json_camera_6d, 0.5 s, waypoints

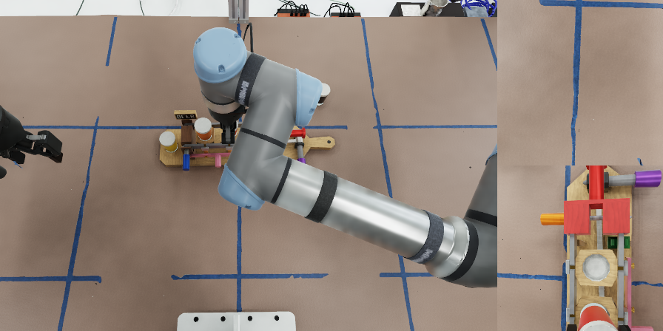R -45 -93 756, -1 22 98, 3 98 -22, 41. L -443 -16 685, -1 35 94, -100 3 -2, 72. Camera 813, 2 -35 -94
{"right": {"position": [-0.045, -0.093, 0.756], "rotation": [0.999, -0.027, 0.021, 0.030, 0.975, -0.218], "gripper": 0.041}, "left": {"position": [-0.443, -0.016, 0.685], "rotation": [0.037, 0.935, -0.354, -0.999, 0.031, -0.023], "gripper": 0.072}}

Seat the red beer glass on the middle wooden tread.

{"right": {"position": [-0.048, -0.091, 0.757], "rotation": [0.999, -0.028, 0.024, 0.033, 0.974, -0.223], "gripper": 0.001}, "left": {"position": [-0.443, -0.016, 0.685], "rotation": [0.037, 0.935, -0.353, -0.999, 0.031, -0.023], "gripper": 0.072}}
